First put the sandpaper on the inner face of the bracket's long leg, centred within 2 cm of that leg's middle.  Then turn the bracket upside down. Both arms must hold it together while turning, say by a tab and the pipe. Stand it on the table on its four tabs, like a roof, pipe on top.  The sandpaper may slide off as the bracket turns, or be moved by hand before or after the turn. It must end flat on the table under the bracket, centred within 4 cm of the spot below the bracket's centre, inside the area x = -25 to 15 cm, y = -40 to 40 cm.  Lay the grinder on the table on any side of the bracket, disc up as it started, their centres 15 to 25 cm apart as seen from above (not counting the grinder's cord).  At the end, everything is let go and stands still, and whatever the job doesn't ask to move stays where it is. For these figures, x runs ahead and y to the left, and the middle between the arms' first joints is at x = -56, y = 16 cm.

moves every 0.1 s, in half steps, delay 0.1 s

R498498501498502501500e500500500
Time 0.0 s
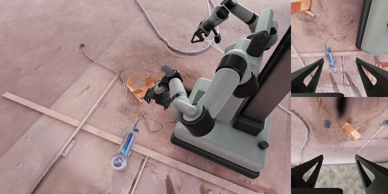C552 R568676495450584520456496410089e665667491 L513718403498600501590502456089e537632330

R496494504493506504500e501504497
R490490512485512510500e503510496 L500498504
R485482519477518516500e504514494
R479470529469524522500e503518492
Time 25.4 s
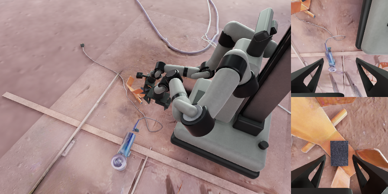C552 R497777486462592505518502598074e587704458 L513718403498600501590502456089e537632330

hold
hold
hold
hold
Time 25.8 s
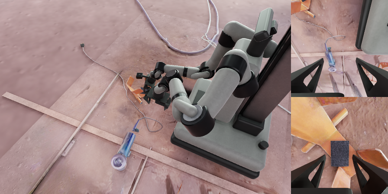C552 R497778485462593505518502598074e587704457 L513718403498600501590502456089e537632330

R501504502
R499510503
R501510502
R498508501
R498508501
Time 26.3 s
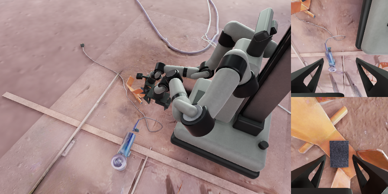C552 R497779486463593506518501598074e587703457 L513718403498600501590502456089e537632330

R501510502
R501510502
R498510501501500497500
R498508501
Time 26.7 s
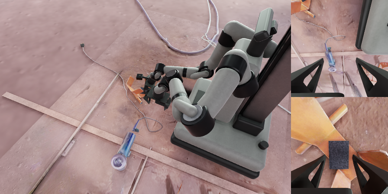C552 R497782486463593506518501598074e585703458 L513718403498600501590502456089e537632330

R496506500
R498508501
R502512499
R502510499
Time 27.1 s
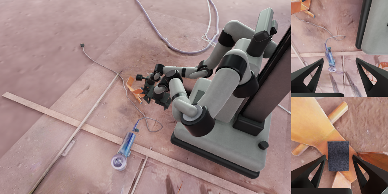C552 R497784486463593506518501598074e584702458 L513718403498600501590502456089e537632330

R500508500
R498506501
R497506499
R499506498
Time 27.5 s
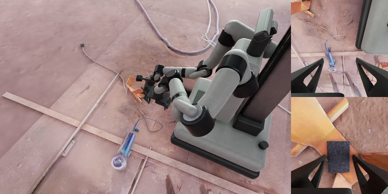C552 R496785486463593506518501598074e583701458 L513718403498600501590502456089e537632330

R500500500
R500500500
hold
hold
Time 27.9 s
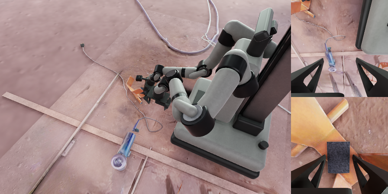C552 R496785486463593506518501598074e583701458 L513718403498600501590502456089e537632330

R500498500498500501480
R500498500498500501480
R500500500500500500490
R500500500500500500494
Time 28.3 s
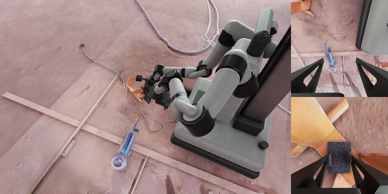C552 R496785486463593506518501598061e583701458 L513718403498600501590502456089e537632330

R499500498498500501494
R500500500498500501494
R500500500500500500504
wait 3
R498484501
R497470499
R494454501
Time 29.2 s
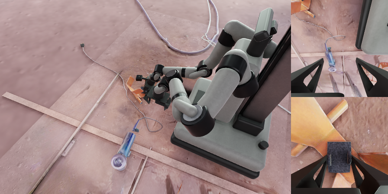C552 R496783487464593506518500598061e584701458 L513718403498600501590502456089e537632330

R493448499
R494432501
R494418501
R509410496501498502500
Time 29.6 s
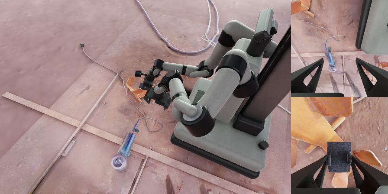C552 R495771487464593506518501598061e586703459 L513718403498600501590502456089e537632330

R529408490501494502500
R552452483500492500500
R573502481499492498500
R583528474498494496500
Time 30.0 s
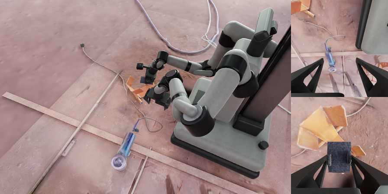C552 R500755485461592505514500599061e593705462 L513718403498600501590502456089e537632330

R573528463500492496500
R558522451499490498500
R553520449500492500500
R544524445500492500500
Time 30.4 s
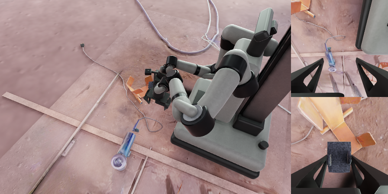C552 R513760476462592502508501600061e606711460 L513718403498600501590502456089e537632330

R534526438502492499500
R526522436502492499500
R518536451
R512554465501496502500
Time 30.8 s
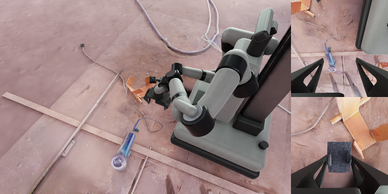C552 R520765464463593500502501600061e614713456 L513718403498600501590502456089e537632330

R511560472e514504488
R512544483e508502498
R505536493
R503538501
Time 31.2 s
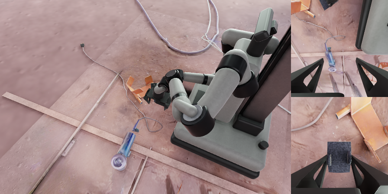C552 R521774459462592499501502600061e617714453 L513718403498600501590502456089e537632330

R505538502
R503530505
R501526502
R501524502
